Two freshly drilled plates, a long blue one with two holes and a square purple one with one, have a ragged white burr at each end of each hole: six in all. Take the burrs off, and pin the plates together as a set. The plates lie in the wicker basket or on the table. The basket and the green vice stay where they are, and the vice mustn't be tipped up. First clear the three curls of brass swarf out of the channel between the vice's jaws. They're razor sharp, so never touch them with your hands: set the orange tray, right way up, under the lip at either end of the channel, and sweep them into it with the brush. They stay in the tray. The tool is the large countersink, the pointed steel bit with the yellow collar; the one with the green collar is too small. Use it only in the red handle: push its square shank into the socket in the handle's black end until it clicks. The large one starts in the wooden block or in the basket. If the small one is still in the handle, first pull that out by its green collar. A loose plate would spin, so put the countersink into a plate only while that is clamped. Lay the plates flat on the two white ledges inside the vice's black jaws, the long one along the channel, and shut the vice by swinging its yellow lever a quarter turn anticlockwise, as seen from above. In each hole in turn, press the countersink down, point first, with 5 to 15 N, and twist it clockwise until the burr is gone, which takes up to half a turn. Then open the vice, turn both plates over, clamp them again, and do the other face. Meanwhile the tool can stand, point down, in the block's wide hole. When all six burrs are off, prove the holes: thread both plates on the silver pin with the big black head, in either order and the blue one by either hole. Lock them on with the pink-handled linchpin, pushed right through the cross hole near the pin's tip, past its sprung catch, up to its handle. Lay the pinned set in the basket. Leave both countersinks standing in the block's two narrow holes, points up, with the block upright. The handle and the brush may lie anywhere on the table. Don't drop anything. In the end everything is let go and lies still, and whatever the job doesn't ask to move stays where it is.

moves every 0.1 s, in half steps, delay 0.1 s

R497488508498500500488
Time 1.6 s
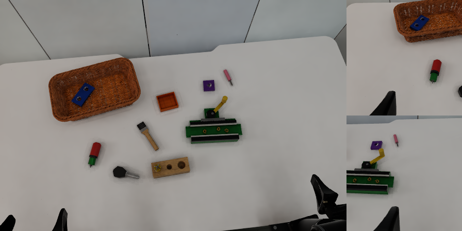C567 R584638275489558581599502513100 L429644255492552585599496512100

R496478516494498501488
R486452542488496502493
R474426565485494504500
R462418595485496504500
R451420612483494504500
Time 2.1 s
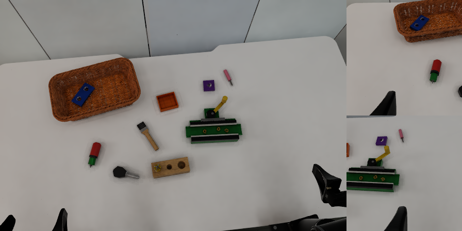C567 R580630283485567573599505515088 L429644255492552585599496512100

R433438628484494502500
R425452639484494500500
R408476644484496500500
R400492647484496498500
R386518641484494498500
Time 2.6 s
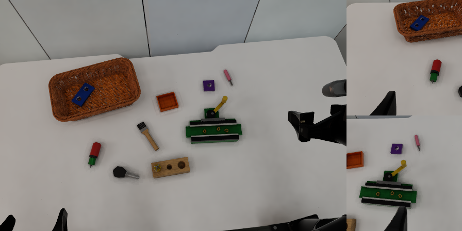C567 R564624309482578560598508518088 L429644255492552585599496512100

R381534634486494496500
R377556623486494496500
R374566615488494496500
R374584601491494495500
R374596591491494495500
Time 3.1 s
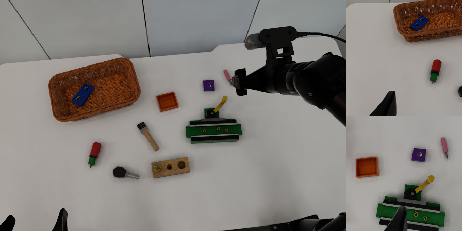C567 R542636331484586548598507521088 L429644255492552585599496512100

R378608575493494495500
R379614565493494495500
R385624552493494495500
R387630542493494495500
R395638529493494495500
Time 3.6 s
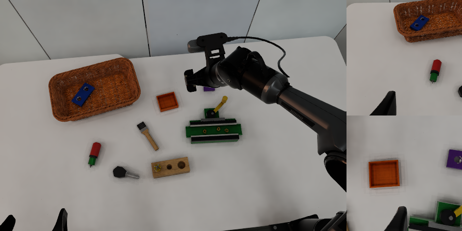C567 R518662344487591538597504524088 L429644255492552585599496512100

R398644519495494493500
R412638509495496493500
R421632503497496495500
R445590500
R463554503502496500500
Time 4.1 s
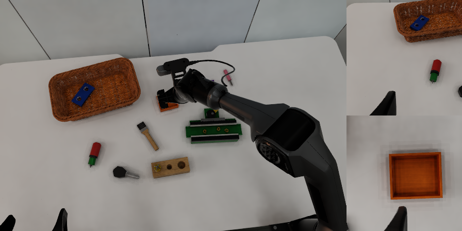C567 R502693345491595531596500527088 L429644255492552585599496512100

R479516507
R484496512506498503500
R488490510
R489490508
R491492507
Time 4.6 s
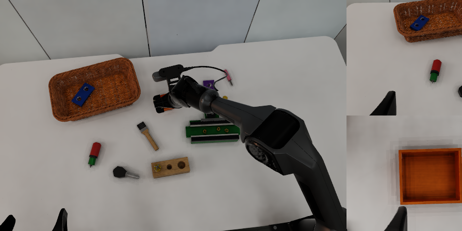C567 R499698345491595530596500527088 L429644255492552585599496512100

R491492507
R493494507
R495496503
hold
hold
hold
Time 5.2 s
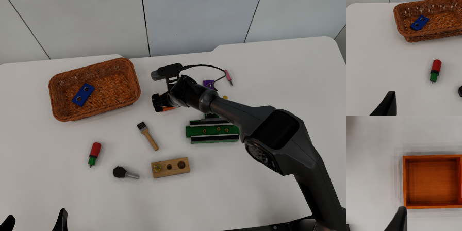C567 R498698345490594532596500528088 L429644255492552585599496512100

hold
R495508503
R489512506
R480526515
R473538518500498500500
R479546519
R488550514
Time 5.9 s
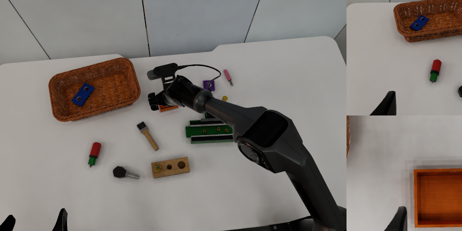C567 R493703349489593534596501528088 L429644255492552585599496512100

R496546512
R503542510
R505528509
R507518507
R508508503
